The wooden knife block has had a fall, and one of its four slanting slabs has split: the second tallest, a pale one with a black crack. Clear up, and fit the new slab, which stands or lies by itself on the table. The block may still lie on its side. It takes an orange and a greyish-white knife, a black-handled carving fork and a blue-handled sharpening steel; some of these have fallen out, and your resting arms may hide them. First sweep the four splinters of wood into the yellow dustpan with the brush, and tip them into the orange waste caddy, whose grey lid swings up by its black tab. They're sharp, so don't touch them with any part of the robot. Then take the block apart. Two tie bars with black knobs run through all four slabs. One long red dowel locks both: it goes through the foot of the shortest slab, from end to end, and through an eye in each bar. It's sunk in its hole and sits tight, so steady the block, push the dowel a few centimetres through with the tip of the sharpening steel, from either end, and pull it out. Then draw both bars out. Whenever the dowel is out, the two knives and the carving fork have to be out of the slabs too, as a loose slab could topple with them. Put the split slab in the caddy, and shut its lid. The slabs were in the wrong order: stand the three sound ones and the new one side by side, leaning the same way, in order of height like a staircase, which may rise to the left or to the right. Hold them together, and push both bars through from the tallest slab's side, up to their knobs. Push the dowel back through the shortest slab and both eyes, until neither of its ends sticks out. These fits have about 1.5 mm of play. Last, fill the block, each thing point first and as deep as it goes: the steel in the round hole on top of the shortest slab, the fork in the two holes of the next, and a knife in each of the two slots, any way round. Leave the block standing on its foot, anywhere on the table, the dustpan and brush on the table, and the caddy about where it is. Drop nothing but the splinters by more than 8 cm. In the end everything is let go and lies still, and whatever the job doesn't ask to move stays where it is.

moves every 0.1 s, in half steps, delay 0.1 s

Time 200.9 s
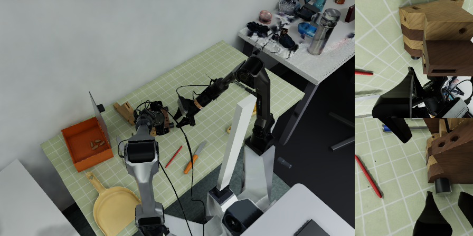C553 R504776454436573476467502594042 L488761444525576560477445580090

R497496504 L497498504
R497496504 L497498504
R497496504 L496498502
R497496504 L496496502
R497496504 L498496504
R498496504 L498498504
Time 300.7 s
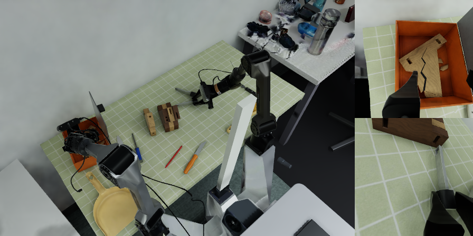C553 R527781491428570500469468590028 L401754416479577560589490544077

L455376510521496542500
L458378517522498548500
L469382528522500552500
L482386536520502552500
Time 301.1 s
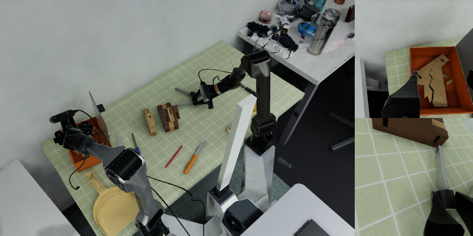C553 R527781491428570500469468590028 L395739417464567565589503545077

L495390545518504552500
L506396548516506550500
L516400550516506550500
L524402551514506551500
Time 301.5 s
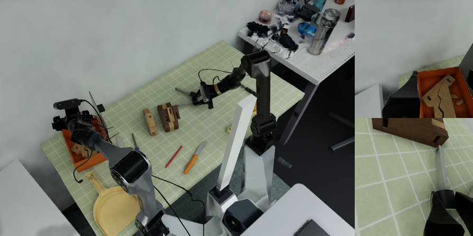C553 R527781491428570500469468590028 L394724425451549572587523543077

L537408552512504551500
L545414553512504551500
L554426550508504551500
L558432545507504554500
